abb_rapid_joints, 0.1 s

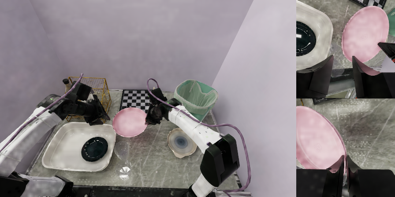R joints 32 95 85 -47 -3 44, 325 -63 183, 44 32 -84, -9 -91 -40, 3. L joints -21 78 84 -62 4 -47, 285 157 251, 50 -27 -82, 29 -84 46, 39. Camera -99 -64 803, 70 0 -71, 3 -100 2
T_ROB_R: MoveAbsJ [31.7,94.9,84.9,-47.4,-2.9,43.6], vmax, fine, tool0;
T_ROB_R: g_MoveTo 3.3;
T_ROB_L: MoveAbsJ [-21.2,78.2,83.8,-61.8,4.1,-46.9], vmax, fine, tool0;
T_ROB_L: g_MoveTo 39.4;

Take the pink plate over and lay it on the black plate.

T_ROB_R: MoveAbsJ [31.8,94.3,87.0,-47.3,-3.5,44.2], vmax, fine, tool0;
T_ROB_R: g_MoveTo 0.0;
T_ROB_L: MoveAbsJ [-23.4,79.6,85.2,-61.1,-1.1,-48.9], vmax, fine, tool0;
T_ROB_L: g_MoveTo 40.3;
